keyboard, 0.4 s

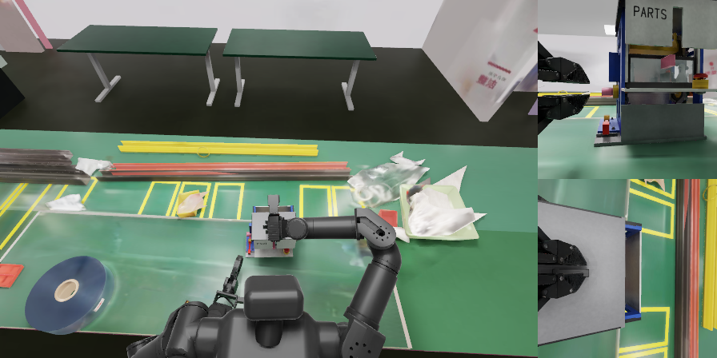R 33 1016 570, -1 87 50, 100 0 3, 12. L -133 1207 496, 25 2 97, 0 100 -2, 18. Camera 1324, 1 77 64, 100 -1 0

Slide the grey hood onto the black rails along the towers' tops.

R> w8 x12
